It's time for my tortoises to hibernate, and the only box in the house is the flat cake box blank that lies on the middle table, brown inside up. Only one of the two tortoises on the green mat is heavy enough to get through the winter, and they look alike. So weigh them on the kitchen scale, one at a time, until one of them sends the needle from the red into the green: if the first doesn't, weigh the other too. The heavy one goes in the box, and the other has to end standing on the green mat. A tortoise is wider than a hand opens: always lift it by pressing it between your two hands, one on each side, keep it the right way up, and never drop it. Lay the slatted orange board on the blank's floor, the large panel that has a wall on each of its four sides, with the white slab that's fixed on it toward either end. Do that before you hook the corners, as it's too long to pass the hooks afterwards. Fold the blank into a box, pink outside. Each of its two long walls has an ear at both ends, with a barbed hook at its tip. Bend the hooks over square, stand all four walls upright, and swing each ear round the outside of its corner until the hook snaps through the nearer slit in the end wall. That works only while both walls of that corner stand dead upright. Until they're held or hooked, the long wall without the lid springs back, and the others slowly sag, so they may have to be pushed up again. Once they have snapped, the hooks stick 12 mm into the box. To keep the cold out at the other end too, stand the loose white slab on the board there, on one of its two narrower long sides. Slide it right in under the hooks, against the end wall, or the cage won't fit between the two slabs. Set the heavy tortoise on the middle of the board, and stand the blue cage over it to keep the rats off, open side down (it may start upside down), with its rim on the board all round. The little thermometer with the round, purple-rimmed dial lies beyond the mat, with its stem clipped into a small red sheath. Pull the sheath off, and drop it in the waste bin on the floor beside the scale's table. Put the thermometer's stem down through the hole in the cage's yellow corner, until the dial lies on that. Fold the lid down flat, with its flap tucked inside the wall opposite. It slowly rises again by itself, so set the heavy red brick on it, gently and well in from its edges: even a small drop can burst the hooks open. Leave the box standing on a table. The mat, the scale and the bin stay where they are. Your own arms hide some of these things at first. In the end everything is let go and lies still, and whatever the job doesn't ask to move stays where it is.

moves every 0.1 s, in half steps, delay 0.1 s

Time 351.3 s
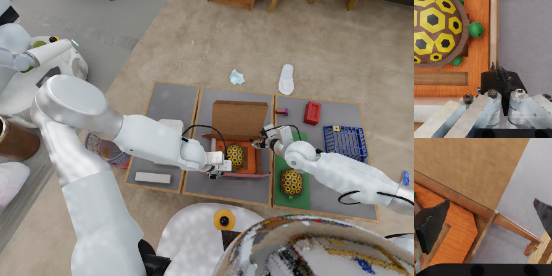C569 R559722337475579556591500541085e642624243 L517724290542591497494500400003e425587300

R493498479494516499491
R492496475491520497491e492502513
R489496479496512499493e494498513
R489498483496514501485
R498500484494524499487
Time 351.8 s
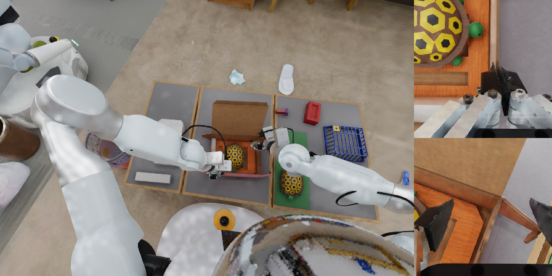C569 R560722334484582556596500528076e640625245 L517724290542591497494500400003e425587300

R496500484494526499478
R492500485494526501484
R492502487494528501477
R490502489494528501484
R488502490496518503478
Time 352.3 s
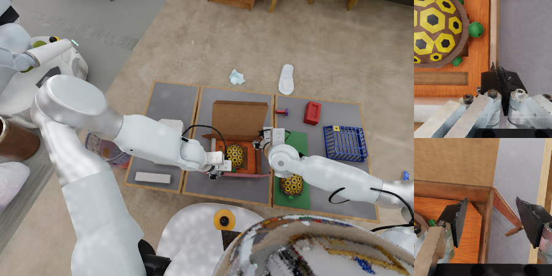C569 R562721332500584554600499501047e637629249 L517724290542591497494500400003e425587300

R491504491498510502485
R497504490498504500478
R494504489498500500485
R498502490500500500481e502510490
R501502492500500502487e504508487
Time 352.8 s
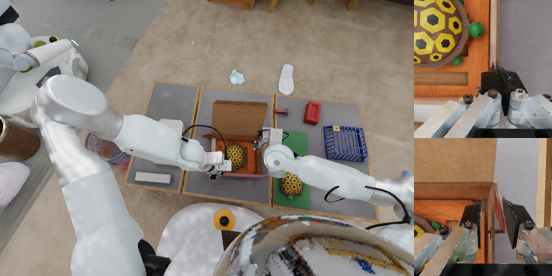C569 R561721331504585553600499494021e635631251 L517724290542591497494500400003e425587300

R501502492498500502484
R499502492498498500490
R501502494500498500495
R501502496
R501502496
